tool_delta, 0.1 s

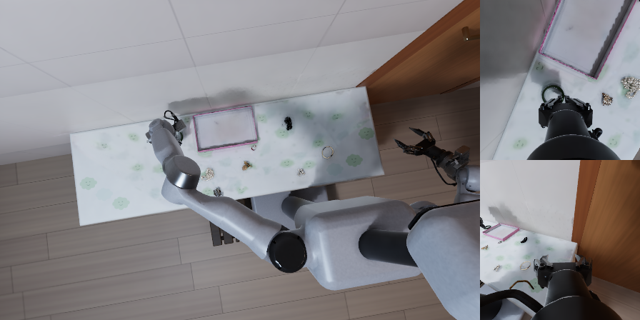R 712 1054 197, -45 62 65, 84 3 54, 88. L -316 1269 193, 0 100 0, 57 0 -82, 9. Camera 1284, 0 100 8, 100 0 0

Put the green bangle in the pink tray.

L500500496500500500495
